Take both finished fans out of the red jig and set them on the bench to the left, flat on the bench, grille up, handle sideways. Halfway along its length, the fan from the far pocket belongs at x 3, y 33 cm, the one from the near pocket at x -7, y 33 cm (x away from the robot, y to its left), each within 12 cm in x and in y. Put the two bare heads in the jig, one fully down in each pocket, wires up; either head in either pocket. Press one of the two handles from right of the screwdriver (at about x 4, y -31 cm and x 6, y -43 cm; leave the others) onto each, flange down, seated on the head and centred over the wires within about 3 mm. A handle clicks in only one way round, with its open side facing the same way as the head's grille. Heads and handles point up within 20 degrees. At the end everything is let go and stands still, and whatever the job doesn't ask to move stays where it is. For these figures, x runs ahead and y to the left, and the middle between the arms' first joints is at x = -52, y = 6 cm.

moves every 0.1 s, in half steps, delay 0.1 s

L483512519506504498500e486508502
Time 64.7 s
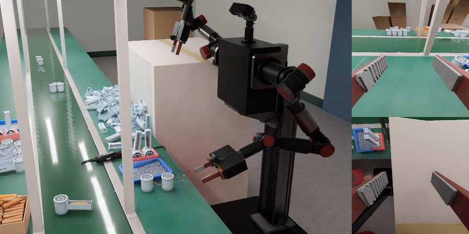C520 R497607806471595489467501594070e524578870 L521680582411534470467497594070e652672627

R498496500 L440530574518516497500e448526506
R498496500 L400540643530532493500e410538509
L384526691532544493500e388540511
L396498695524548497500e392530511
L436484636514534500500e426516506
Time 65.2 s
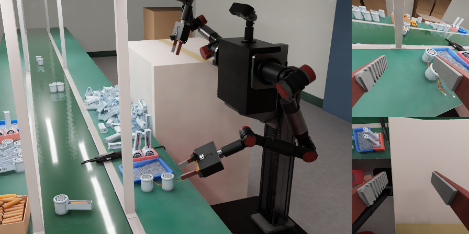C520 R498607807471595489467501594070e524578870 L502690615410544502492479597070e637678628

L472484553506512502500e468506503
L492488508
L496490500
L496492500
L496492500
L496490500
L498494502
hold
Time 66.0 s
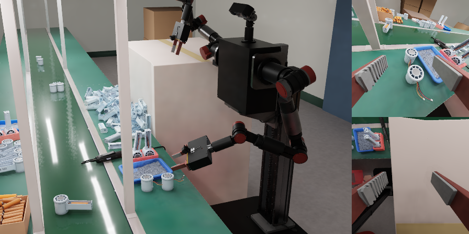C520 R497607807471595489467501594070e524578870 L496689627411544513502475597070e628680629

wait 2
L494502510500504500500e492502494
L475504541500514500500e470504489
L452506581498528500500e440508488
L435504612496540500500e412506483
L430500638494548502500e393500479
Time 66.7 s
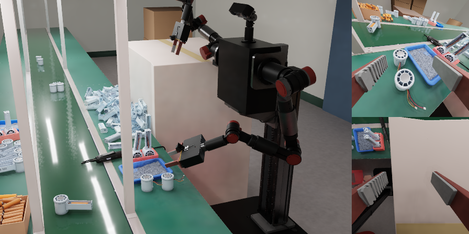C520 R497607807471595489467501594070e524578870 L488690640414544526517476596070e619681627

L431492652490554502500e379492476
L441488656488560502500e367478474
L455484649484562504500e365466474
L470482633482560505500e369452474
L481482611482556505500e377442476
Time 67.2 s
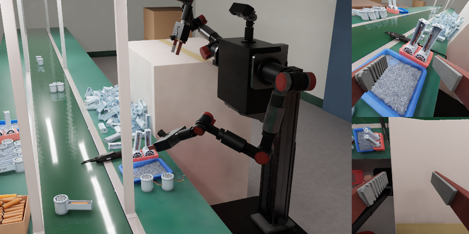C520 R497607807471595489467501594070e524578870 L474689680438549562565487575070e586676621

L489484584480550503500e389436481
L494484560482544503500e404434485
L497486542486534502500e426442490
L499488526490524502500e448454492
L500490512494514502500e472472495
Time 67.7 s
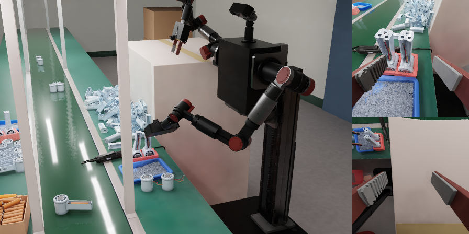C520 R497607807471595489467501594070e524578870 L472686699466558574590498544070e561661616

L500496504e490490498
hold
hold
hold
hold
L492506504500502502468
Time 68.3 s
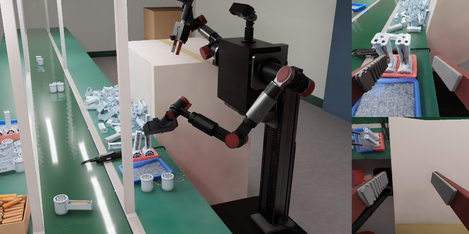C520 R497607807471595489467501594070e524578870 L472685700469559574592499540070e557657616

L486510506498504502468
L484512508500506500478
L484512510500506500490
L486510512500504500495
L486510512500506502500
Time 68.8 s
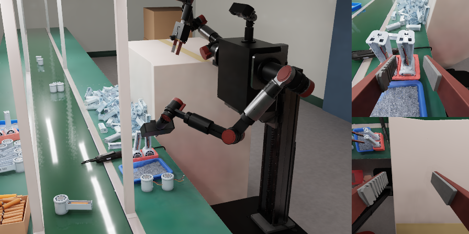C520 R497607807471595489467501594070e524578870 L468689702472560575594500535040e554654618

L488512514500506502500
L490512516500506500500
L494514516
L493512518500502500500
L493512518
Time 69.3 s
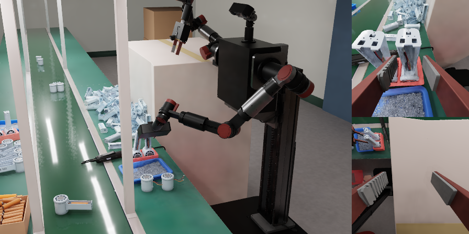C520 R497607807471595489467501594070e524578870 L466693706475560576595501531039e550650623

L493510518
L495512518
L495512518
L496508512
L498504508
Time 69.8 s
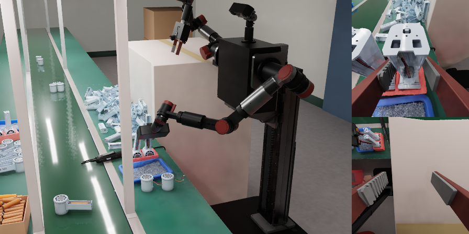C520 R497607807471595489467501594070e524578870 L464696710475560576595501530039e549647627

L500502504500500500462
L500500500500500500462
L500500500500500500472
L500502500500500500475
L500500500500500500475
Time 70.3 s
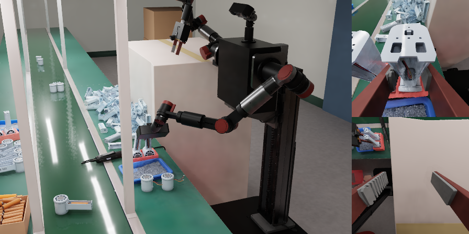C520 R497607807471595489467501594070e524578870 L464696711475560576595502530026e548647628

L500500500500500500475
L500490500
L500480500
L500476500
L500474500
L500476498498500502490
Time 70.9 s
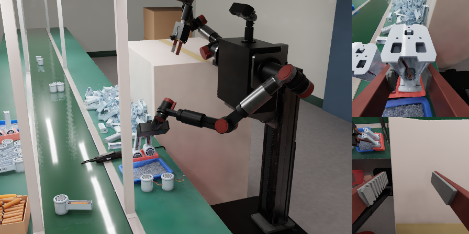C520 R497607807471595489467501594070e524578870 L464692711475559576595501530026e548646627

L498476498496502502490
L502478498486502502490
L506478496478502503490
L504488496486504504490
hold
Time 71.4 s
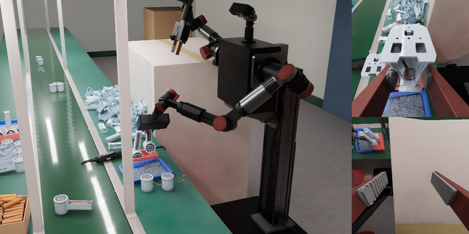C520 R497607807471595489467501594070e524578870 L465686710475567570596505529026e546644626

hold
hold
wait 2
L500498494498500498490e498498498
L507492474492500496490e496494490
L514486448486502492490e493490476
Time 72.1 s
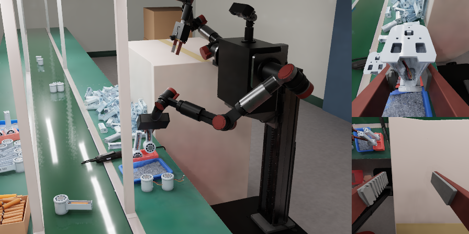C520 R497607807471595489467501594070e524578870 L465686709477569568596505528026e545642625

L518480423480502487490e489482468
L523472401474498487490e487478460
L528464383470496487490e487474452
L532460371466494485490e487468452
L534454365464492487490e489466454
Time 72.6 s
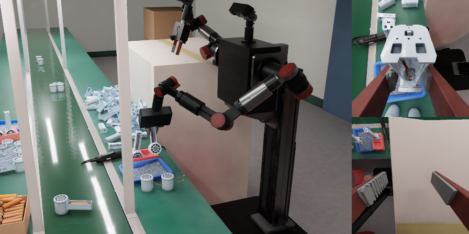C520 R497607807471595489467501594070e524578870 L472678684486585551596499528026e543637616

L534448365466490489490e491468456
L532448373468488491490e493468460
L531454391472488493490e495472466
L525464419478490495490e497478474
L513478452488494498490e498486486
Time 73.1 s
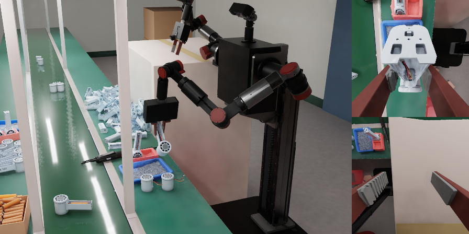C520 R497607807471595489467501594070e524578870 L481665652491597523592499538026e541629606

L505492482e500496494
L500498496
hold
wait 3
L508558446490494494490e516528484
L545680329471482477490e558590450
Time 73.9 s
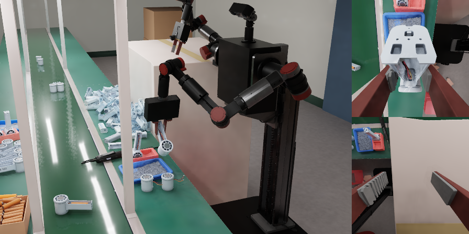C520 R497607807471595489467501594070e524578870 L482665645491598518591500541026e542630603

L608758251455478461490e596626429
L583654350473488473490e563574460
L563584416484494484490e541540477
L536548451490498492490e524522487
L514518484
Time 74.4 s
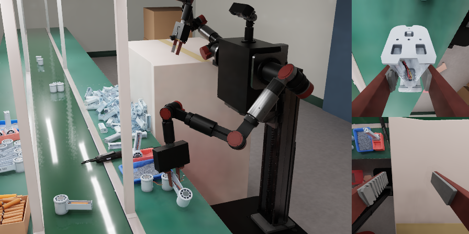C520 R497607807471595489467501594070e524578870 L500705606512599493585493552026e556647593

hold
hold
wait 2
L502510500486504496490
L506520502474506491490
L506522502470508489490
